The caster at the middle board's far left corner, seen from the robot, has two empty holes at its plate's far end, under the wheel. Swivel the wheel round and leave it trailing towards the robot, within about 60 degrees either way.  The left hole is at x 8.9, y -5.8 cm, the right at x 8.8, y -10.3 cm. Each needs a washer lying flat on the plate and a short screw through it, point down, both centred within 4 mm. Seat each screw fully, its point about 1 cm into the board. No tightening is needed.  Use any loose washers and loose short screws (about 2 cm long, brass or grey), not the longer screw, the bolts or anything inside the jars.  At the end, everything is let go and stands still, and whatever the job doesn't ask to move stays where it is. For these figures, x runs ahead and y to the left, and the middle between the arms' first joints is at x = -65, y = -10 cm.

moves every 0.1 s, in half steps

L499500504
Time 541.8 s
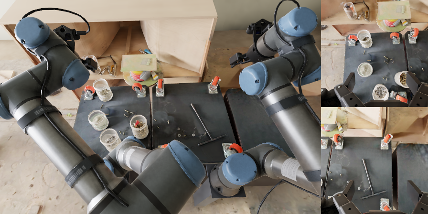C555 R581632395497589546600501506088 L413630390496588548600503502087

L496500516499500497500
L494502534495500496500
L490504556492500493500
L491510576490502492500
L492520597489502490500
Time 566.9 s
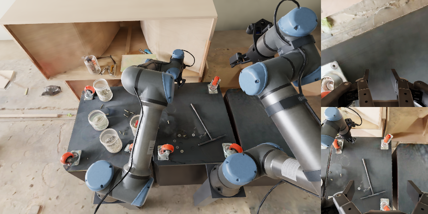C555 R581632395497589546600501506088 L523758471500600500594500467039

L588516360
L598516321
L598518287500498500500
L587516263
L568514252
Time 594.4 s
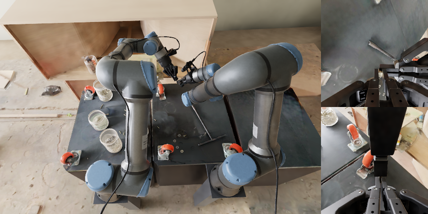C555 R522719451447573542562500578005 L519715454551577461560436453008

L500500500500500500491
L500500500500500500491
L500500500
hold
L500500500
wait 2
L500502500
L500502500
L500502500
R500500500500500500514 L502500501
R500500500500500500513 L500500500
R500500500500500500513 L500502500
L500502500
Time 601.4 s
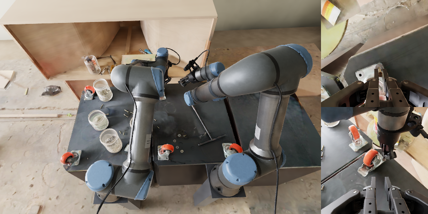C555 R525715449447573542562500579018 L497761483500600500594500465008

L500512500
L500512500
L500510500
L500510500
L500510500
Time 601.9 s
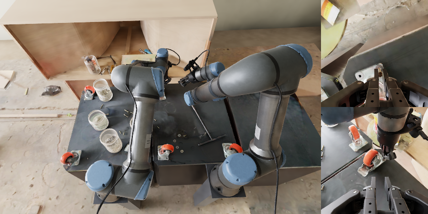C555 R525715449447573542562500579018 L497762483500600500594500465008

L500510500
L500508500
L500506500
L500504500
L498504499
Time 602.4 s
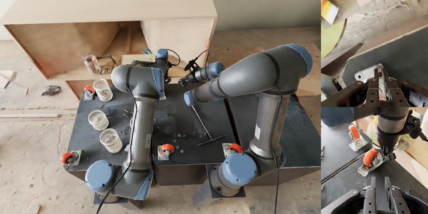C555 R525715449447573542562500579018 L497763483500600500594500465008

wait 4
L498502499
L498504499
L498506499
L500506500
L500506500
L500506500
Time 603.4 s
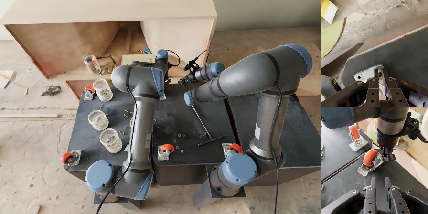C555 R525715449447573542562500579018 L496764483500600500594500465008

L499504502
L500504500
L500504500
L502504501
L502506501
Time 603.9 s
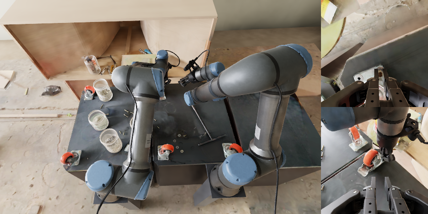C555 R525715449447573542562500579018 L496766483500600500594500465008

L502506501
L502506501
L499506502
L499504502
hold
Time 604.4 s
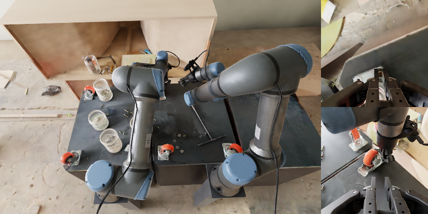C555 R525715449447573542562500579018 L496767483500600500594500465008

hold
hold
hold
L502498501500500500514
L502498501500500500510
L500500500500500500510
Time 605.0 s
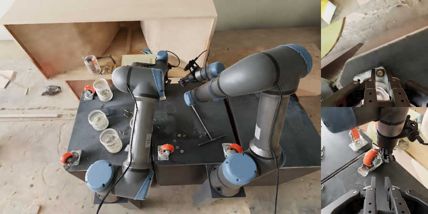C555 R525715449447573542562500579018 L496767483500600500594500465018

hold
L501494498
L501488498
L501480498
L502470501
L502464501
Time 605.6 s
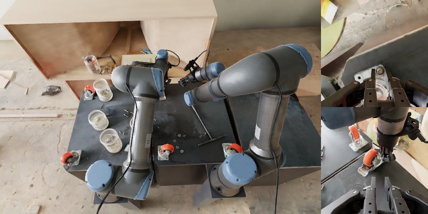C555 R525715449447573542562500579018 L496764483500600500594500465018

L502462501
L502474501
L502486501
L502494501
L502494501
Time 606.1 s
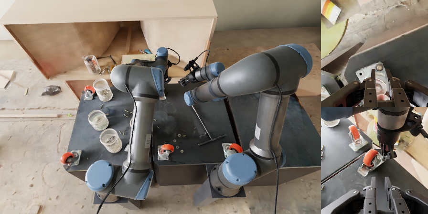C555 R525715449447573542562500579018 L496760483500600500594500465018

L502494501
hold
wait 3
R497508490501496498500
R487536465500486487500
R476572427499470474500
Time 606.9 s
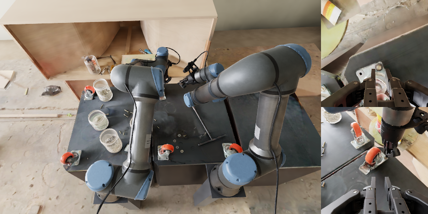C555 R523718445448576539558497582018 L497760483500600500594500465018

R469606388497456461500
R474626356496442452500
R487638331497430444500
R507634317496418441500
R530624315496414441500
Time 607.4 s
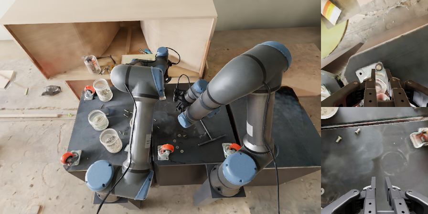C555 R520747411468594515507486599018 L497760483500600500594500465018

R548604324494412447500
R562584342493418450500
R565562368492426459500
R559542402493442468500
R540524442497464480500
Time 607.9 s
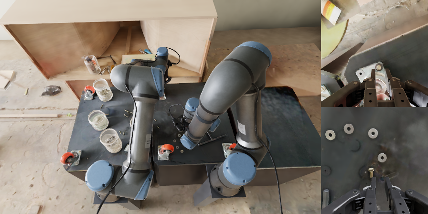C555 R533762380497600500449498586018 L497760483500600500594500465018

R520510475499484491500
R505502493
hold
hold
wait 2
R500508500500502500500
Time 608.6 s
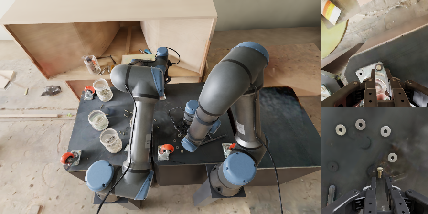C555 R535763378500600500446500584018 L497760483500600500594500465018

R500518500
R500518500
R500516500
R499514502
R499514502
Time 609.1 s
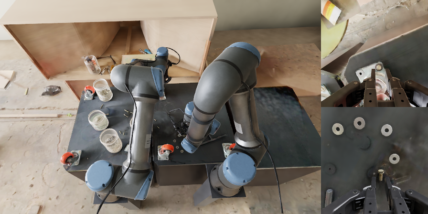C555 R535767378500600500446500584018 L497760483500600500594500465018

R499510502
R499508502
R499508502
R499506502
hold
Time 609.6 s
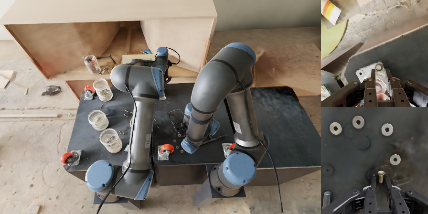C555 R535768378500600500446500584018 L497760483500600500594500465018

hold
R499500502500502500483
R499500502500502500483
R499500502500502500483
hold
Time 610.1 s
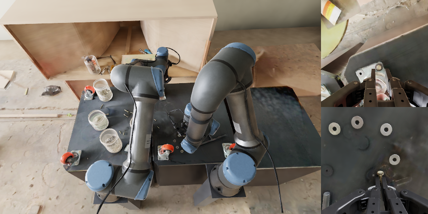C555 R535768378500600500447500585005 L497760483500600500594500465018

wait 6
R500494500
R500488500
R500478500
R500474500
R501470498
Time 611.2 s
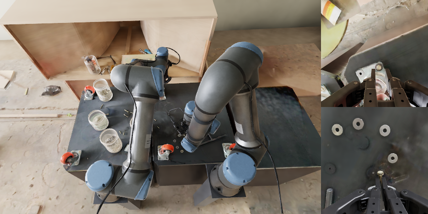C555 R535765379500600500447500585005 L497760483500600500594500465018

R501470498
R501480498
R500490500
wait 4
R493500506499502502496
R480502525493508508496
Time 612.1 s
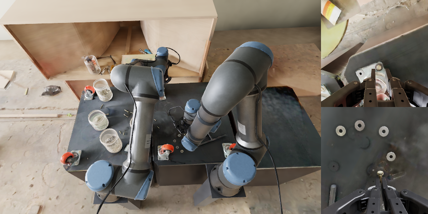C555 R534762379499600500448500585005 L497760483500600500594500465018

R461500554485516518496
R449494588479524528496
R446482623478532537496
R457468657478536543496
R479450686480538548496
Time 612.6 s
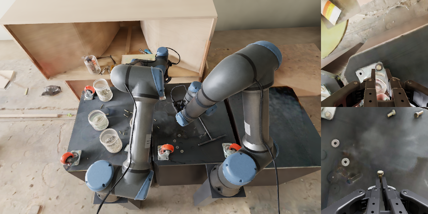C555 R524758404472595487467503594005 L497760483500600500594500465018

R508432703485538552496
R539418706490538552496
R565412694495534547496
R579416668497528542496
R576430628501522532496
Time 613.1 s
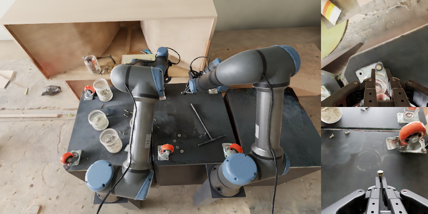C555 R535739447437578494492501600005 L497760483500600500594500465018

R555456578501516522496
R524482532501508509496
R505498508
hold
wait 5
L515494499500496494500
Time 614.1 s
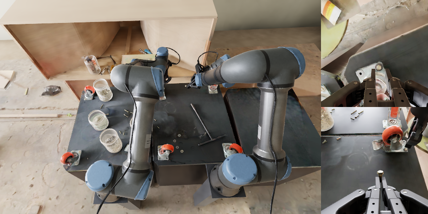C555 R540735454432573498497500600005 L497760483500600500594500465018

L557474495501486479500
L606446490501476462500
L638422483499470451500
L633416481497472450500
L597436485497480463500
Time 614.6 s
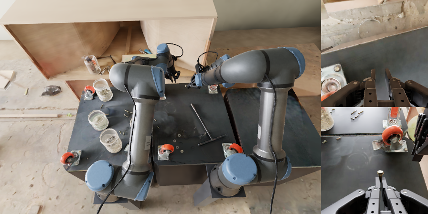C555 R540735454432573498497500600005 L520746480529596502594471483018

L546468491498492482500
L511492498
hold
hold
hold
L505494491500496496500
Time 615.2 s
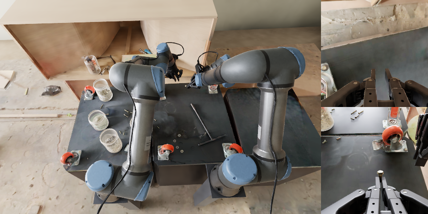C555 R540735454432573498497500600005 L524744479534594502593467485018

L519480466495492483500
L536460430492484469500
L545440401490482458500
L545430389489480455500
L538432397490484458500
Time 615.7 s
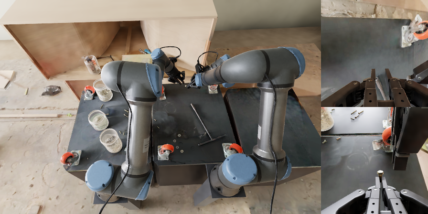C555 R540735454432573498497500600005 L532733461557582502582443498018

L525452426491488471500
L511478466497494486500
L501494492
hold
hold
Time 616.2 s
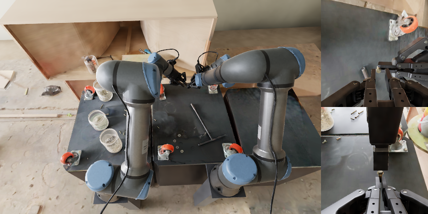C555 R540735454432573498497500600005 L535729454564577502577436502018

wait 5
L502504501
L504506501
L504508501
L504510500
L504508500
L506506500
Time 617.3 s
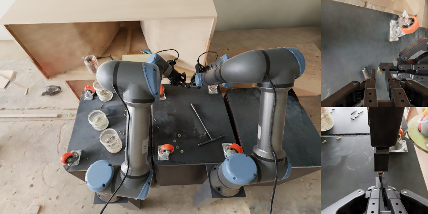C555 R540735454432573498497500600005 L535730455564577503576436503018

L506506500
L506508500
L506508500
L506508500
L506506500
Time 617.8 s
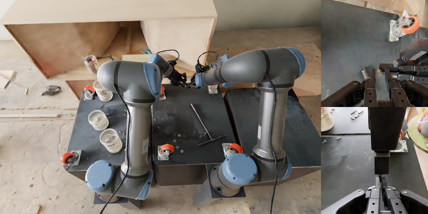C555 R540735454432573498497500600005 L536730455564576503576436503018

L507508498
L507508498
L507508498
L504508500
L504508500
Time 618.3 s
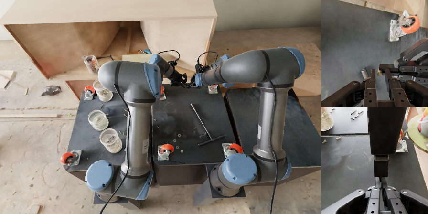C555 R540735454432573498497500600005 L537731455564576503576436503018

L504506501
L504506500
L504504500500502500481
L503504499500502500481
L503504499500500500482
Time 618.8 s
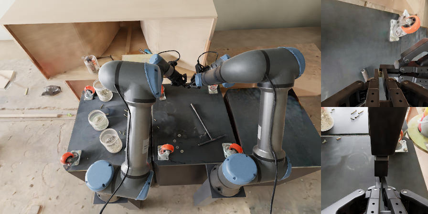C555 R540735454432573498497500600005 L537732455564577502576436502008

L503502499500500500491
L503502499500500500491
L503502499500502500491
hold
hold
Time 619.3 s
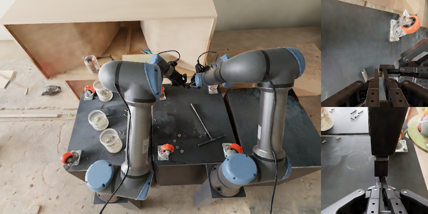C555 R540735454432573498497500600005 L537732455564576502576436502008

hold
hold
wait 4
R500498500500500500514
R500498500500500500513
R500498500500500500513
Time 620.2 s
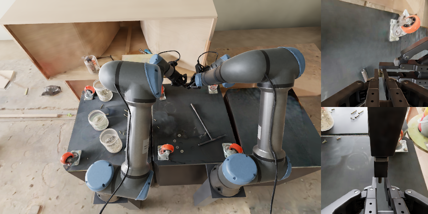C555 R540735454432573498497500600017 L537732455564576502576435502008

hold
R504496500
R508492501
R513486500
R516482502
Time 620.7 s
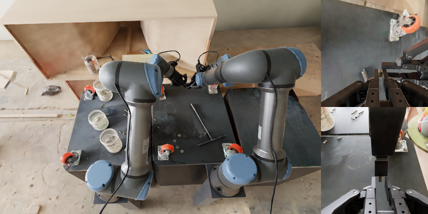C555 R541734454432573498497500600018 L537732455564576502576435502008

R521478501
R522478504
R515484501
R506492502
hold
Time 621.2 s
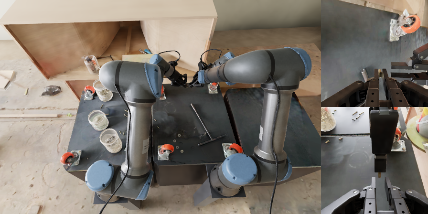C555 R543731454432573498497500600018 L537732455564576502576436502008

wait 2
L491508512498496506491
L467530543494490517491
L435558585489482534491
L400578617485474548491
L374582628483468558491
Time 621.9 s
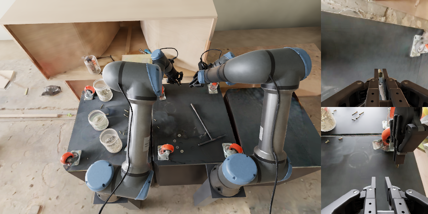C555 R544731454432573498497500600018 L525742470546589503588455515008

L359574623485466558491
L363560607488470555491
L382544582492476546491
L421524552495484530491
L462510522499492515491
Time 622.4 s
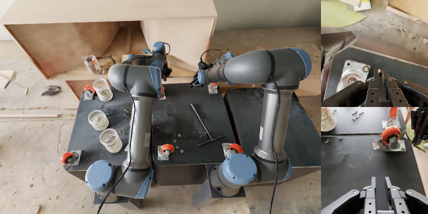C555 R544731454432573498497500600018 L500753489511599501593489535008

L487502506
hold
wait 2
L469514486498496506491
L414536462496492518491
L391542449496490522491
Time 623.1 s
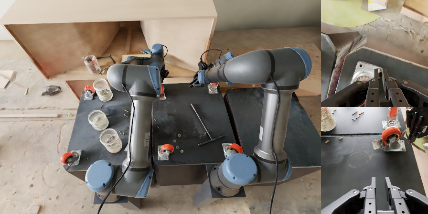C555 R544731454432573498497500600018 L491757485504600500592496538008

L427522467499492515491
L478502490500496504491
L501494503
L501494503
L501494503
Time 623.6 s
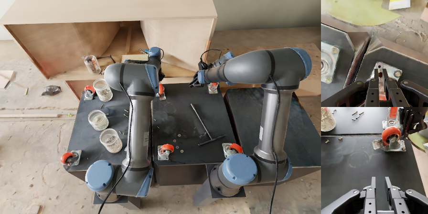C555 R544731454432573498497500600018 L485759482500600499591500541008

L501494503
L501496503
L501496503
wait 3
L500506500
L500512500
L500514500
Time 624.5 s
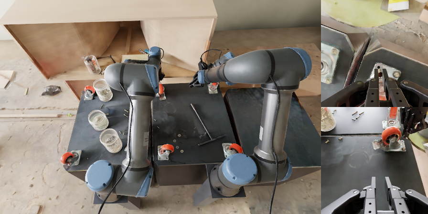C555 R544731454432573498497500600018 L485759483500600500591500541008

L499518497
L499518497
L499516497
L500514496
L500514496
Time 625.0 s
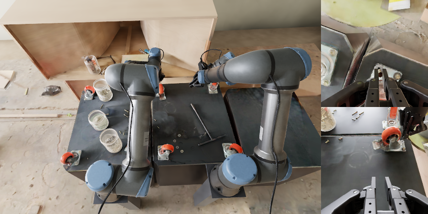C555 R544731454432573498497500600018 L485761483500600500591500541008

L500514496
L500514496
L499512497
L499514497
L499514497
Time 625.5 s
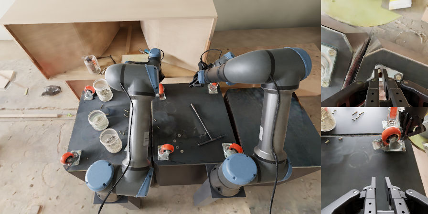C555 R544731454432573498497500600018 L485762483500600500591500541008

L499512497
L499512497
L499512497
L499514497
L499514497
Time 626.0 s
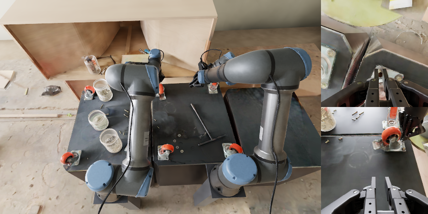C555 R544731454432573498497500600018 L485764483500600500591500541008

L499512497
L499510497
L499512497
L499514497
L499516497
L499518497
L499516497
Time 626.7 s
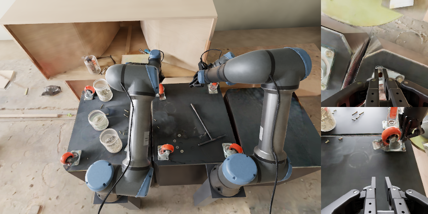C555 R544731454432573498497500600018 L485765483500600500591500541008

L499516497
L499516497
L499512497
L499508497
L499508497
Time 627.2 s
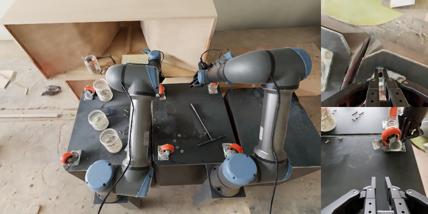C555 R544731454432573498497500600018 L485766483500600500591500541008

L499506497
hold
hold
hold
hold
L500500500500500500514
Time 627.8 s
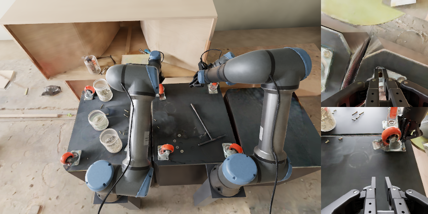C555 R544731454432573498497500600018 L485767483500600500591500541008

L500500500500500500510
L500500500500500500510
hold
L500494500
L500488500
L500478500
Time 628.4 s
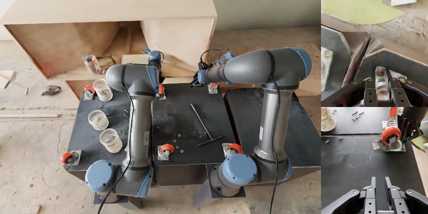C555 R544731454432573498497500600018 L485766482500600499591500541018

L501470503
L499464502
L499462502
L501470503
L501472503
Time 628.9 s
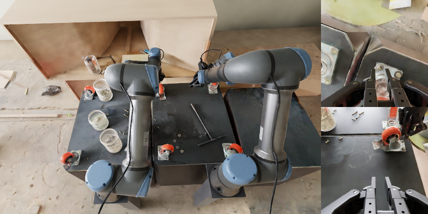C555 R544731454432573498497500600018 L485761482500600499591500541018

L501470503
L500470504
L500470504
L500468504
L501470503
